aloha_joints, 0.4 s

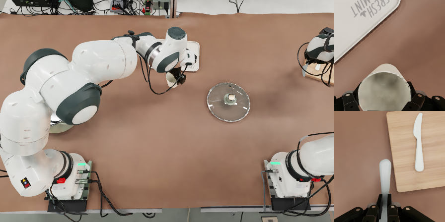R joints 0 16 -19 -132 5 159 7, 548 -732 111, 20 -12 -97, -50 -86 1, 12. L joints -55 35 7 -98 -4 134 -2, 451 21 95, 2 -1 -100, -70 -72 0, 77. Camera -93 68 1033, 36 -1 -93, -1 -100 1
[-0.965, 0.616, 0.126, -1.707, -0.076, 2.333, -0.040, 0.86, -0.009, 0.271, -0.331, -2.304, 0.091, 2.784, 0.127, 0.14]

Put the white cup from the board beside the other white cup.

[-0.844, 0.394, 0.206, -2.016, -0.105, 2.396, -0.068, 0.42, 0.143, 0.071, -0.264, -2.511, -0.030, 2.837, 0.145, 0.00]
